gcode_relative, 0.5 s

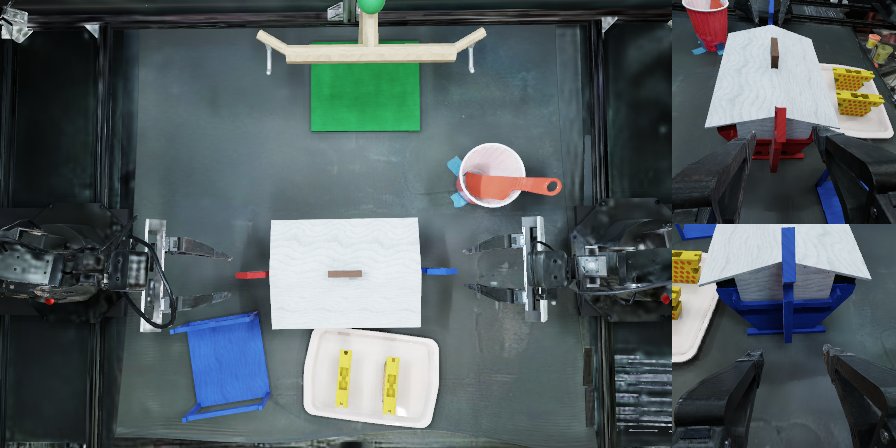R -12 -189 95, -1 90 -43, 100 1 0, 44. L -19 178 164, -4 -94 -33, -99 0 12, 44. Camera 5 0 900, 7 2 -100, -1 -100 -2

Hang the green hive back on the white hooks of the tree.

T1 G91 G1 X0.0 Y0.0 Z0.0 A0.0 B0.0 C0.0 S44.4
T2 G91 G1 X1.0 Y9.0 Z-29.4 A2.3 B-3.3 C0.7 S43.9
